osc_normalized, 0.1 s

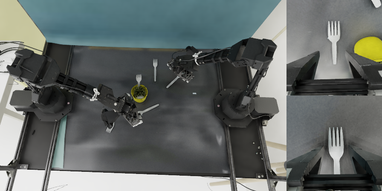R 195 -204 14, 23 -20 -95, -69 -72 -1, 41. L -49 31 67, 15 -30 -94, 89 45 0, 44. Camera -307 -13 951, 36 1 -93, 3 -100 0

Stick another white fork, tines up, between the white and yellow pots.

[0.001, 0.005, 0.037, 0.003, -0.001, 0.000, -0.28, 0.003, -0.002, -0.018, -0.074, -0.040, 0.000, -0.38]
